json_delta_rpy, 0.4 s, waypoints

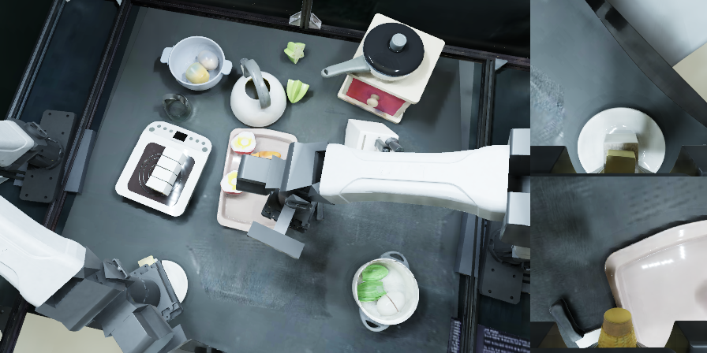R 37 -58 37, -5 2 -100, 22 98 1, 34. L -196 179 34, -13 -12 -98, -69 73 0, 31. Camera -114 -29 712, 23 6 -97, 20 -98 -1

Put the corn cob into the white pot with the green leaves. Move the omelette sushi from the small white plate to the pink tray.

{"right": {"position": {"x": -15.8, "y": -5.3, "z": 61.7}, "rotation": {"roll": 2.2, "pitch": 0.7, "yaw": -4.6}, "grip": 0.42}, "left": {"grip": 0.33}}
